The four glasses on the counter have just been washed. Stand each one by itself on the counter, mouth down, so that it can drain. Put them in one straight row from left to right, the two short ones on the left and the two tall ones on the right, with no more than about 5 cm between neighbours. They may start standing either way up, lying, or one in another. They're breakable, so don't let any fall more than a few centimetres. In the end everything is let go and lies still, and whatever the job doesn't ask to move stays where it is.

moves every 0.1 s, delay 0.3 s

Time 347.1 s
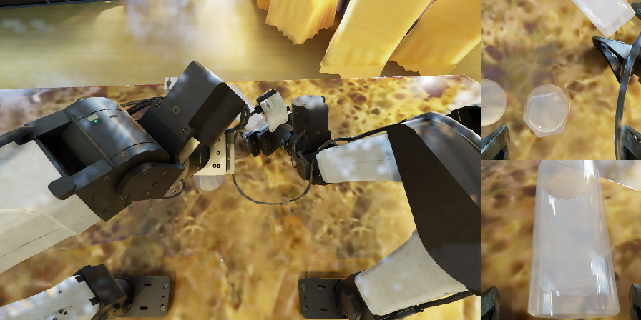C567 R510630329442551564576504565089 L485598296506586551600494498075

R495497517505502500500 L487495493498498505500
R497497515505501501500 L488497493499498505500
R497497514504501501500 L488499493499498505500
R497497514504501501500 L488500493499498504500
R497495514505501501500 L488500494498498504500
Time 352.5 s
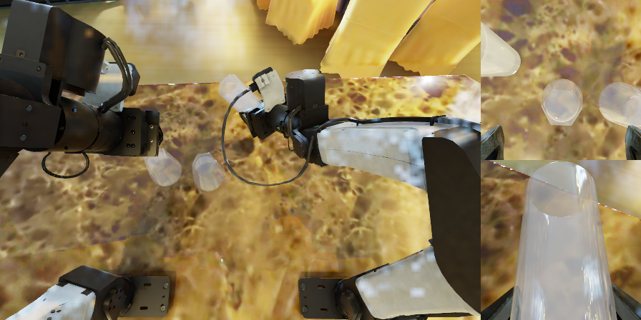C567 R508621334445555563579508561059 L453592300500590544600502496082

R495466496492504510500 L470491513503515497505
R494466498496503510500 L479493512502514498500
R494465495494504511500 L482498514503516497500
R493464492491505512500 L480501516504517497500
R492464493492504511500 L481501516505514497500
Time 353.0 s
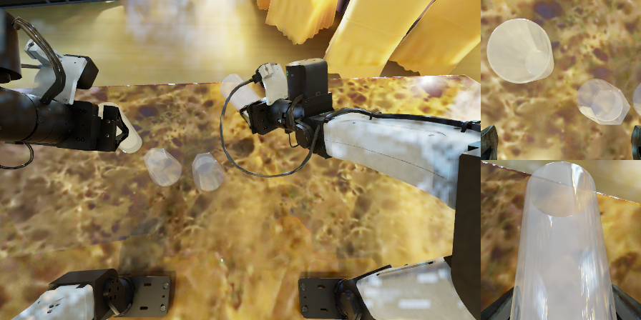C567 R508618332446560559582519554059 L437590302502590544600502491091

R491462492489505512500 L487504519506513498500
R491463488486506513500 L495506522507513498500
R492464485483508513500 L500506521507511497500
R492464481481509513500 L502507518506508497500
R492465480480510512500 L505505513505506497500
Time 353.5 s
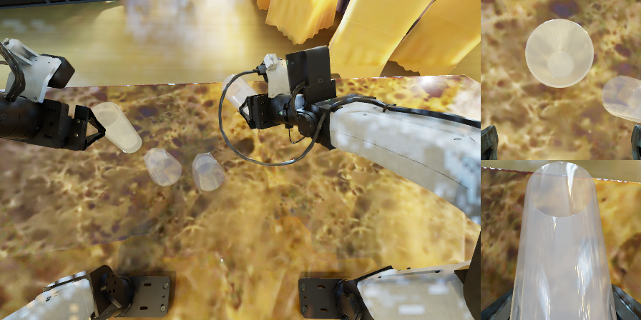C567 R508614329447566553584533542059 L428592304506590543598502481091

R493467478479510511500 L506505510503505497500
R493469477478510511500 L506505508502505496500
R494470476478511510500 L506505507502505496500
R494471475477511509500 L507504507502504496500
R494473475477511508500 L506503506502504496500
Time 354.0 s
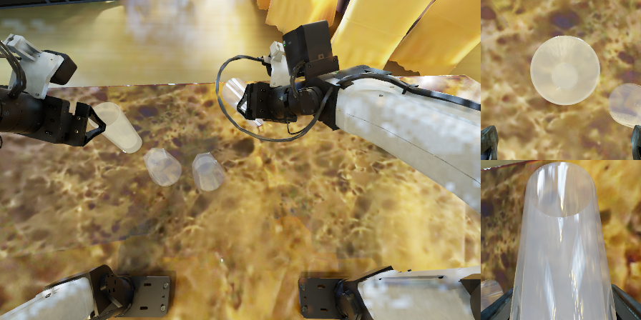C567 R507609324448574542585549519059 L427593308508588546597504477091

R494476474476512507500 L506503506502504496500
R494481474475512506500 L506504506502504496500
R495486473473512505500 L506503506502504496500
R495489473472512504500 L506503506502504496500
R496490472472512503500 L506504506502504496500
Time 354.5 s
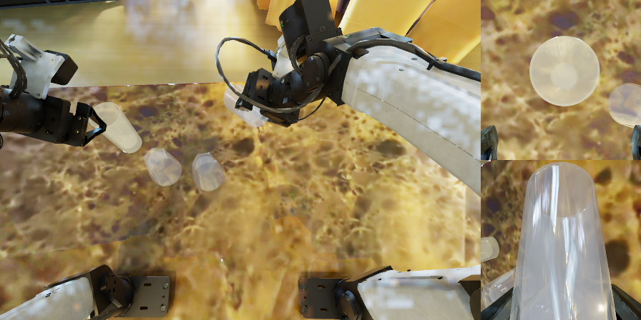C567 R506602318449581529583555491059 L427593308508588546597503476091

R496489471472513502500 L506504506502504496500
R496488471472513501500 L506503506502504497500
R496489471472513501500 L506504506502504497500
R497490471472513500500 L506504506502504496500
R498491470471513499500 L506503506502504497500
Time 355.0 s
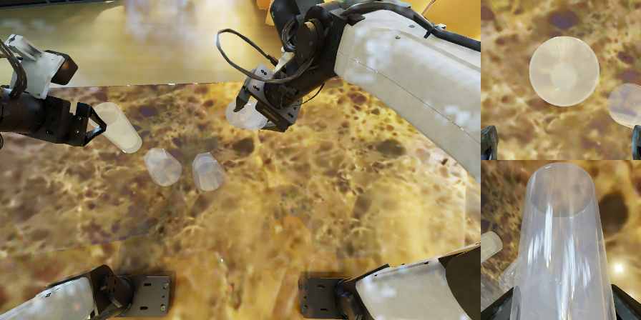C567 R505600312453587512579548462059 L427593308508588546597503476091

R498491468471512497500 L506504506502504496500
R497492466471512497500 L506504506502504496500
R497496462474509497500 L506504506502504497500
R498499461477507497500 L506504506502504497500
R499500464481505498500 L506504506502504497500
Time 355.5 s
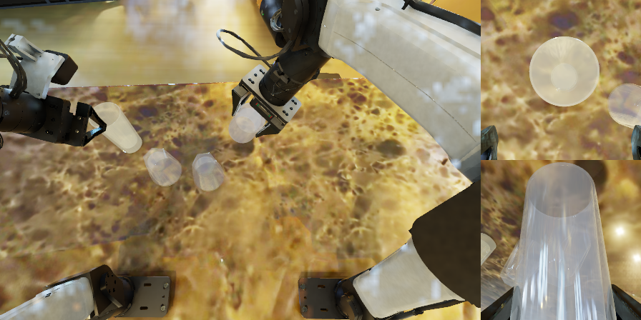C567 R504600307457590495573531439059 L427593308508588546597503476091

R500502469485503499500 L506504506502504496500
R501504472487502500500 L506504505502504496500
R501505474489501500500 L505504505501503497500
R500503476490501500500 L505504504501503497500
R499501479492501501500 L504504504501503497500
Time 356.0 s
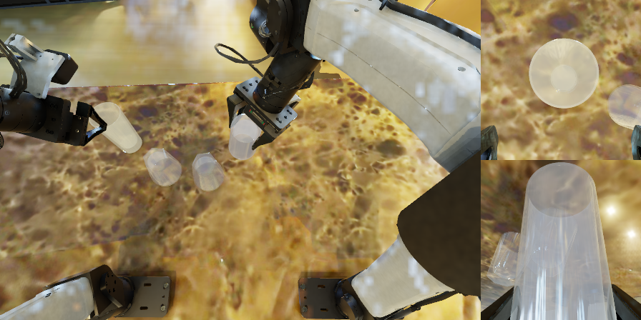C567 R503601300460590483570518431059 L427593308509588547597503476091

R499500481493501502500 L504503503501503497500
R500501483493501502500 L504504503501502497500
R500498484494501502500 L504504503501502497500
R500495485494501502500 L504504503501502497500
R500493484494501502500 L504503503501502497500
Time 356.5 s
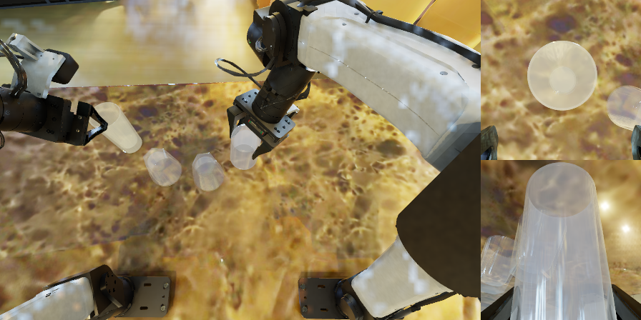C567 R503605298462590479570514430059 L427593308509588547597503475091

R500493483494501502500 L504503503501502497500
R500493483493501502500 L504503503501502497500
R500492483493501502500 L504503503501502497500
R500492483494501502500 L504503503501502497500
R500492483494500502500 L503503503
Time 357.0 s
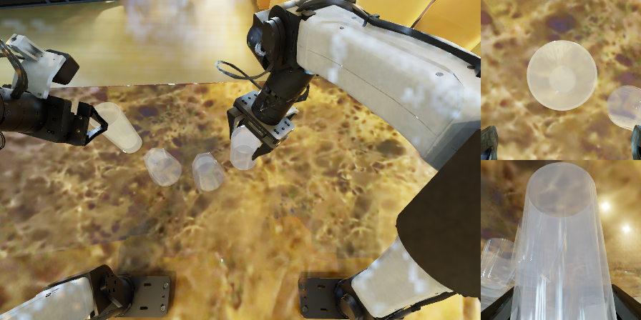C567 R503607298462590480570514430059 L427594308510588547597503475091

R500492483494500502500 L502502502
R500491483493500502500
R501491483493501502500
R500491483493501502500
R500491483493501502500
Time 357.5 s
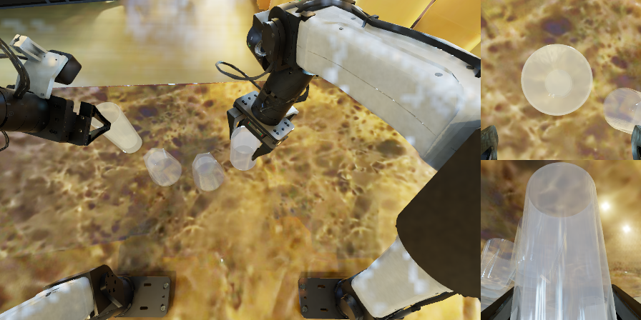C567 R503607298462590480570514430059 L428594309512587547597501474091

R501491483494500502500
R501491483494500502500
R501491483494500502500
R501491483493501502500
R501491483493501502500
R501492484494501501500
R501492485495500501500
R502493485495500501500
R502493486495500501500
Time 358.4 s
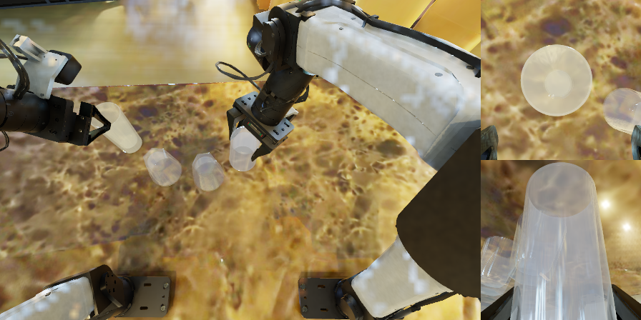C567 R502606297461590479570514430059 L428594309513587548596501473091

R502492486495500501500
R502492486495501501500
R502492486495501501500
R502495486494501501500
R502498486493500500500
R502500486492500500500
R502502486492500499500
R501505486491501499500
R501506487490501499500
R502507487490501499500
R502508486490500499500
R502506486491500499500
R502506486491501499500
R502507486490501499500
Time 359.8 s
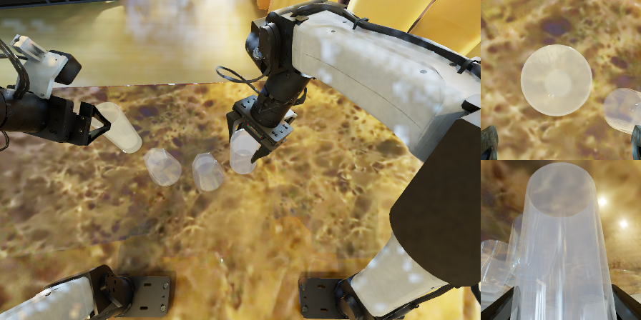C567 R502609297462589476570510429059 L428594309513587548596501473091

R501507487490501499500
R501507487490501499500
R501507487490501498500
R501505487491501499500
R502505487491501499500
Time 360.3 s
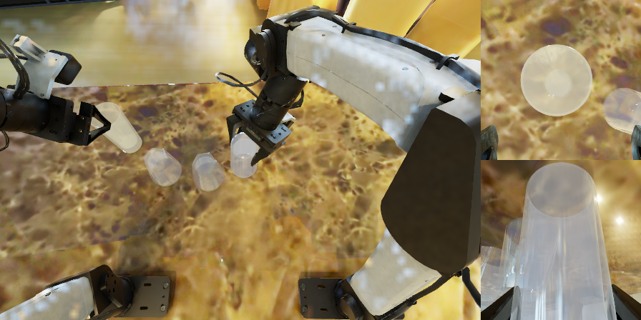C567 R503612296464589472570507429059 L428594309513587548596501473091

R502505487491501499500
R502505487491501499500
R502507487490501498500
R503510487490500497500
R500500500500500500500
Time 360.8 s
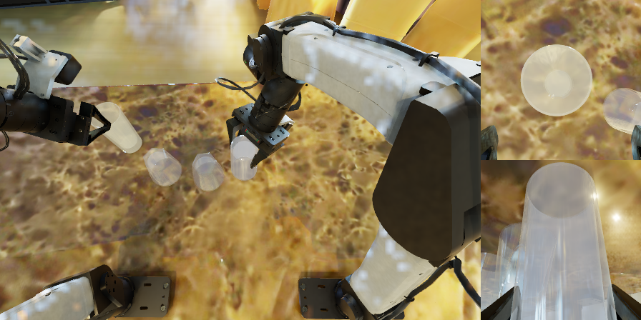C567 R502614296464589470570504429059 L428594309513587548596501473091

R500500500500500500500
hold
hold
hold
hold
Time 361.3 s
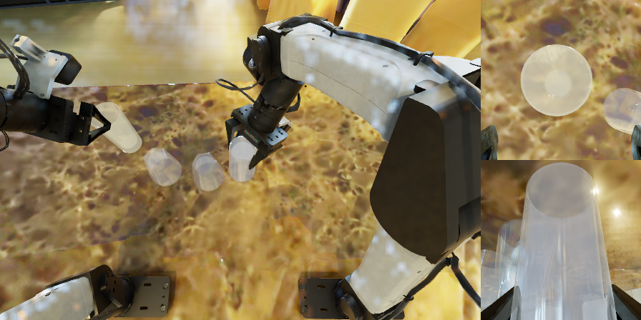C567 R501614296463587468570504428059 L428594309513587548596501473091

R501500499500500499517
R501500499500500499517
R502500498499500499512
R503500496
R503500495
R503500495498500498500
R504496495498500498500 L500502502
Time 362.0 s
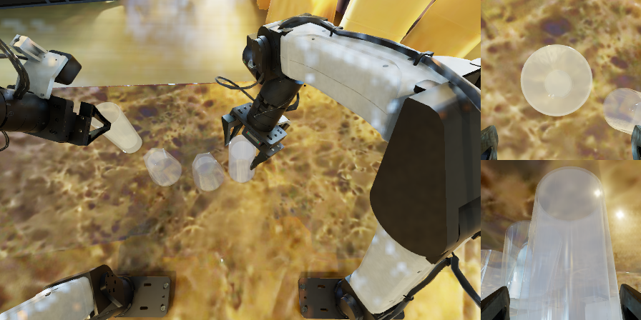C567 R501615297462587470570506428075 L428594309513587548596501473091

R505493495498500498500 L500505504
R507482498 L500514509
R510470500499500499500 L501522514
R512459500501500499500 L503528518
R514456497501499500500 L503528521
R516458495501500500500 L504522520
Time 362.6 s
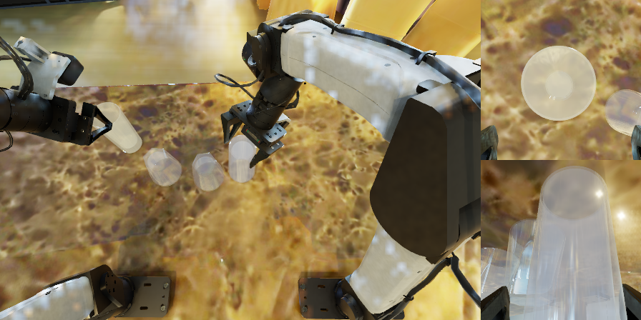C567 R500612298461588472570508429076 L428597310513587547596500473091

R515459493503500500500 L502516518503499502500
R514464490504500500500 L500512515503498502500
R512468490504499500500 L500510513502498502500
R512473491503499500500 L500509510501498502500
R511478493503500500500 L500508508
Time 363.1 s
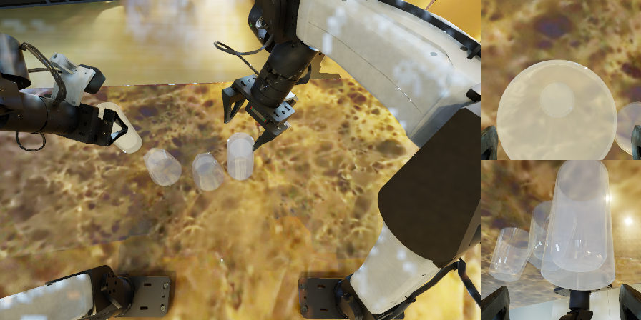C567 R501599301459588478569514429076 L430608316515588546596499472091

R511484493 L499505505
R510485493501500499500 L499504504
R510485494502500499500 L499504503
R510484495502500500500 L500505502
R510483494503500500500 L500505502
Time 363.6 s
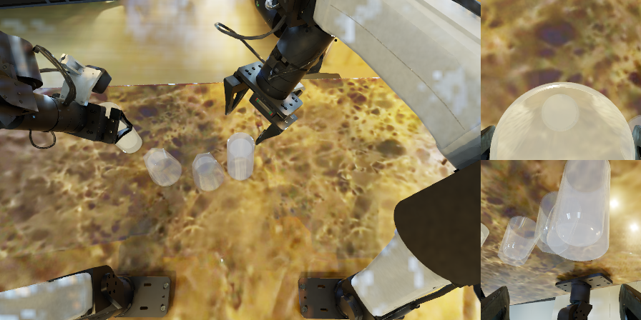C567 R502592301457588482569520431076 L430611319514587547596500472091

R510483495503500500500 L500505502
R509486494 L500503501
R509489495 L500503501
R509492494 L500502500
R509493494
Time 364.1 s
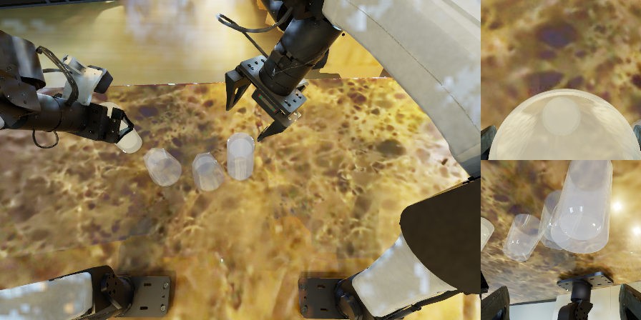C567 R503589301456588485569523431076 L430612320514587548596500472091

R509493494 L500502500
R509493494 L500502500
R509493494 L500502500
R508493494 L500502500
R507494495 L500502500
R504496496 L500502500
R503497498 L499502499
R502498498
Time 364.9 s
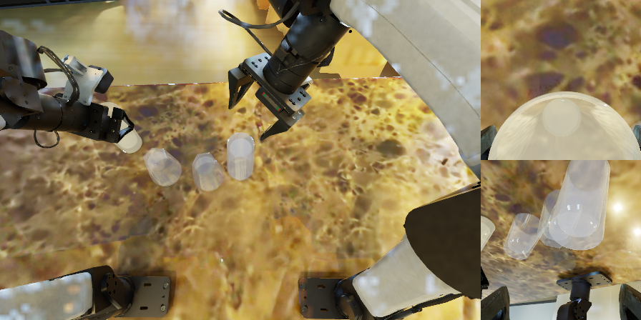C567 R504588301456589486569523431076 L430612320514587548596500472091

R502498499
R502498499
R502498499
R502498499
R502498499
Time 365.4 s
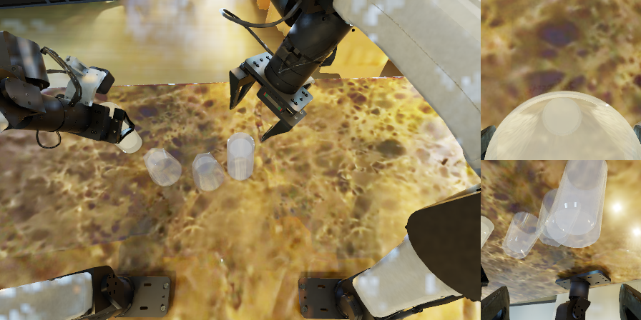C567 R505587300456589486569523431076 L430612320512587547596501474091

R502498499
R502499499
R502499499
R502499499
R502499499
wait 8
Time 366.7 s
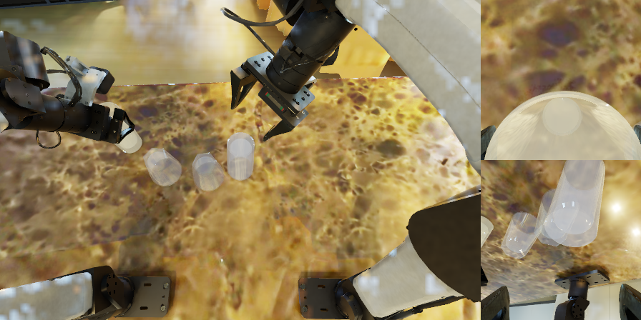C567 R505586300456589486569523432076 L430612320512587547596501474091

L500499500500500500494
L500499500500500500494
L500499500500500500488
L500499500500500500488
L500499500500500500488
L500500500500500500488
L500499500500500500488
L500500500500500500488
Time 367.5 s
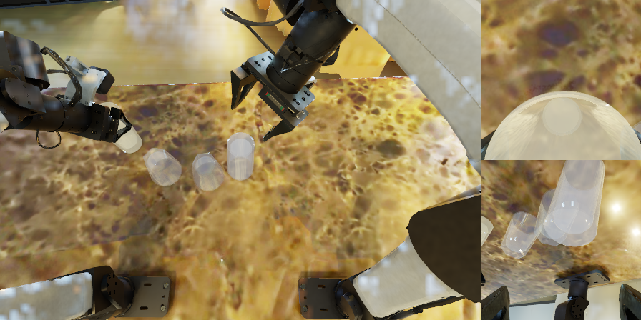C567 R505586300456589486569523432076 L430612320512587547596501474074

L500499500500500500488
L500499500500500500494
L500499500500500500494
R500500501501501501500 L500496500500500500494
R500500501502501502500 L500492501500500500504
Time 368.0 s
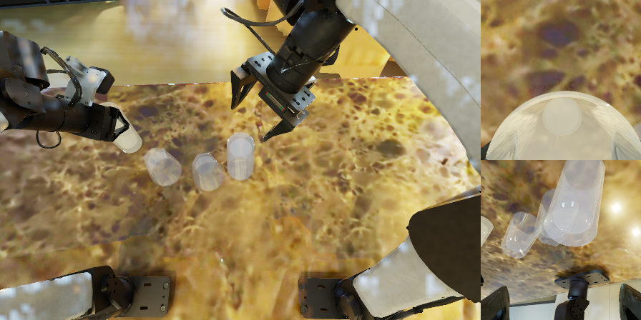C567 R505586300456589486569523432076 L430612320512587547596501474064

R502499502505504505500 L501481501501500500500
R504500502506506508500 L502469501501499499500
R505500504510509512500 L505458503505496497500
R503499508513511516500 L508448507510494495500
R502498511515511518505 L514449509516491491500
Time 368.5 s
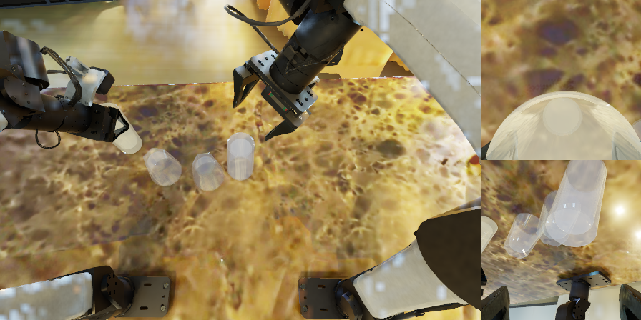C567 R506586300455589488568525432076 L430612319512588546596500474064

R500495515517511520505 L519452510519489487500
R500494517519510521500 L524457512522489482500
R500494517520509521500 L527463512522489479500
R501492518521508521500 L529465514522491477500
R501490519522507521500 L531461518523492476500
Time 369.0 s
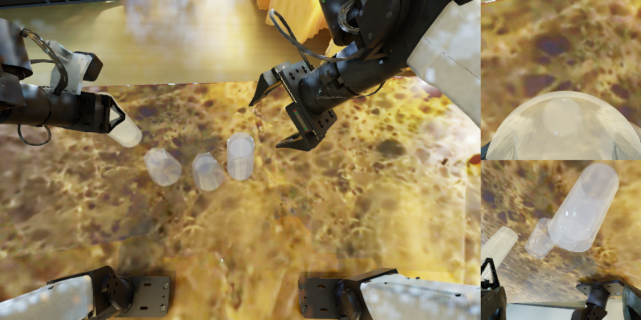C567 R512586299442581509552546428080 L433601318514584553598495483064

R502488519524505521506 L533456520524493474500
R503487518525504520506 L534453520524495473500
R504485518526503520505 L535451520523497471500
R505483518527501519500 L536450519522498471500
R506481517528500518500 L538450518520500470500
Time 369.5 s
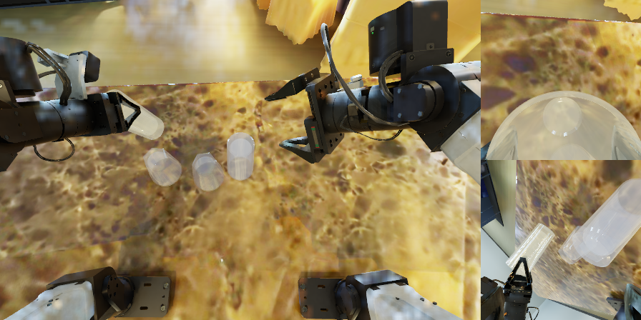C567 R516586301429562534531570436084 L444598318525571566596472494064

R508480515529498517500 L539449516518502469500
R509478513530496516506 L539448515517504469500
R510477511531495514506 L539448514515505469500
R510476509531492511506 L540449513513507469500
R510477507531491509500 L540452512511508469500
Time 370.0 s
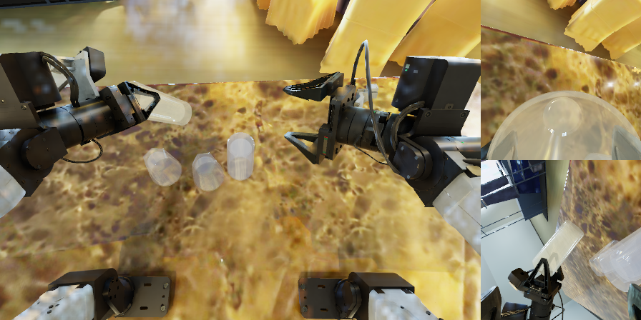C567 R521586306423536552511589455088 L456594320541554573582443496064

R505480507528490506500 L539456511508509469500
R498483505525490504500 L538459508506510470500
R489484505520491502500 L537460507505511471500
R485488506516493501500 L537459506504512471500
R485492504511495500500 L536461505503513472500
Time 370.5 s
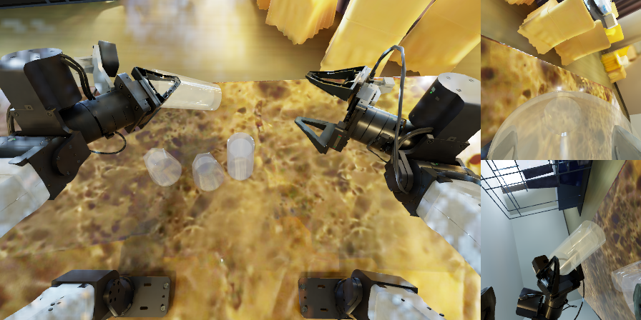C567 R527582311418510557500598482095 L469588323560537571558418494064

R485495502508496500500 L534462503502513473500
R490495502506498500500 L525463501505510479500
R494497502505499500500 L521464500505510482500
R496499502503499500500 L519465500506509484500
R496499502 L518468500505509485500
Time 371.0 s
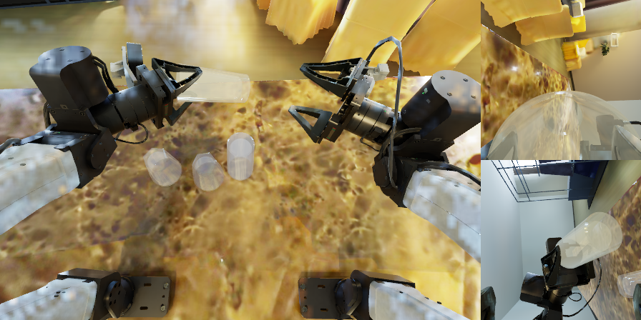C567 R524579313415502553500600495095 L482587325575524562529404501064

R496500502 L516469500506508487500
R496500502 L514468500507508488500
R496500502 L513468500507508489500
R496499502 L514469500507508490500
R496499501 L512469500508507491500
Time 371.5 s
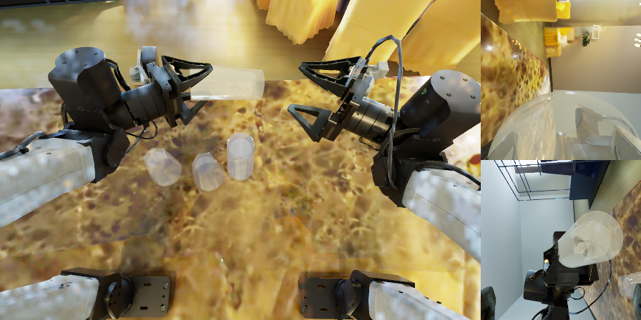C567 R524579313415502553500600496095 L487586325581517556515401507064

R497498501 L510467501509506492500
R497498501 L508466502510505493500
R497498501 L506467502512504494500
R497498501 L506467502512504495500
R497498501 L505467503513503496500
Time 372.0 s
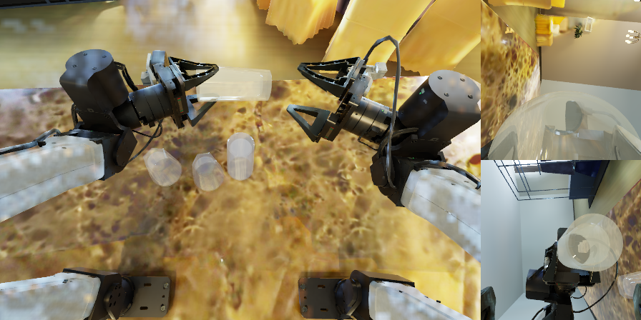C567 R523579313415502552500600496095 L491587325586512550506401514064

R498498501 L504468502513503497500
R498498501 L504469503513503497500
R499499501 L504469503513503497500
L503469503513502497500
L503469503513502497500
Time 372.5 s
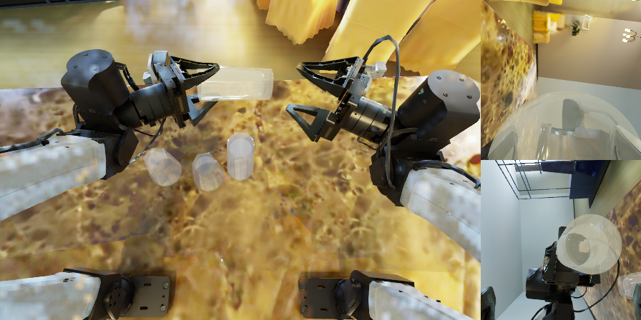C567 R523579313415501552500600497095 L491586325586511549504401515064

L503469503513502497500
L503469503513502497500
L503469503513502497500
L503469503513502497500
L503469503513502498500
L503470503513502498500
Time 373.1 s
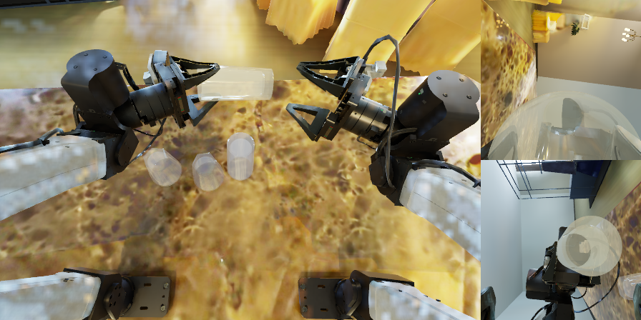C567 R523579314415501552500600498095 L492586325587511549504401514064

L503470503513502498500
L503470503513502497500
L503470503513502497500
L503470503513502498500
L503470503512502498500
L503471503512502498500
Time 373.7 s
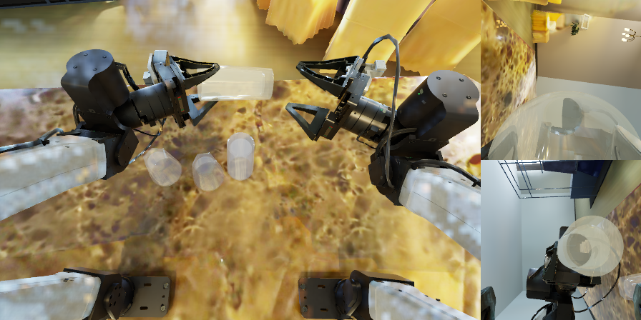C567 R523578314414501552500600499095 L492586325587510549504401514064

L503471503512502498500
L503471503512502498500
L503471503512502498500
L503471503512502498500
L503473502511502498500
L502478501509502498500
L501486499507501499500
L501491499504500499500
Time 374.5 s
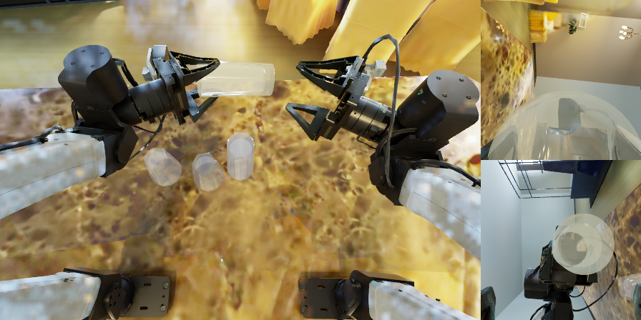C567 R523578314414501552500600499095 L492584325587509549504401512064

L500492499504500499500
L500493500503500499500
L500493500503500499500
L499494500
L499494500
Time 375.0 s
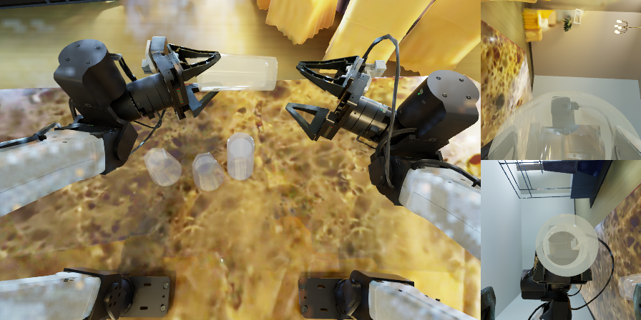C567 R523578314414501552500600499095 L492580326588505548503400506064

R497500501 L499494500
R495500503 L499494500
R487500508500500501500 L499494501
R480499514 L499494501
R475496518 L500495500
R477493519503502502500 L500495500
R482492518503503502500 L499495501
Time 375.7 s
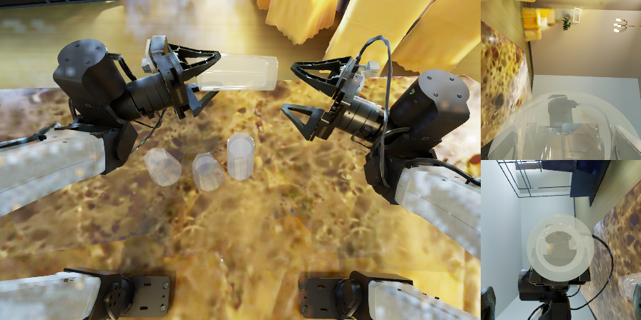C567 R520580314414501551500600497095 L493580325588505547503400505064

R488493514503504501500 L499496501
R491492512503503501500 L499496501
R492491510504503501500 L499496500
R492493510503502501500 L499496500
R492494508 L500496500
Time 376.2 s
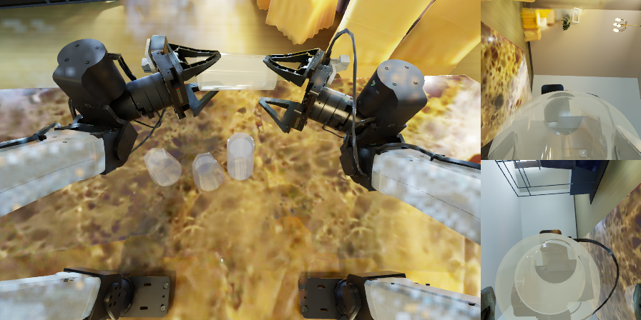C567 R510581319413501550499600495095 L493579325588504547503400505064

R493493508 L500496500
R495493507 L499496500
R495493507 L499496501
R495494506 L499496501
R497494505 L499496500
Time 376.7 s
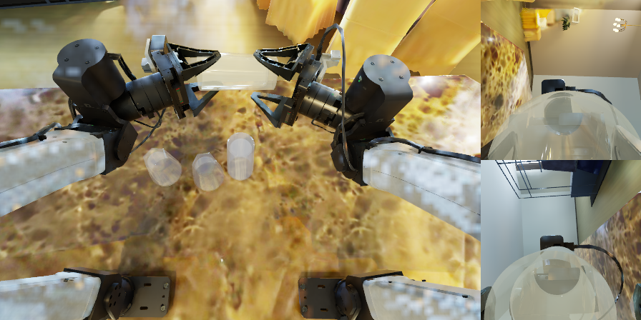C567 R507580322414501551499600496095 L493579325588504547503400504064

R499494503 L499496500
R500494503 L499496500
R500494502 L500496500
R500494502 L500496500
R500494502 L499496501
